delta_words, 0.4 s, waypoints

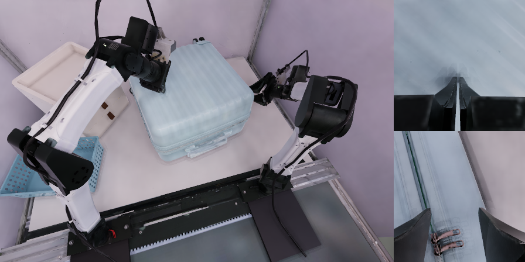R 243 603 582, -63 44 64, 52 85 -8, 56. L -117 455 462, 28 76 58, 90 0 -43, 0. Camera 720, 0 85 53, 100 0 0

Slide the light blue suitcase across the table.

R right 3 up 16 near 31 tipaway 4 ccw 1 tipleft 15 open 1 L left 6 down 27 near 12 tipnear 5 tipleft 3
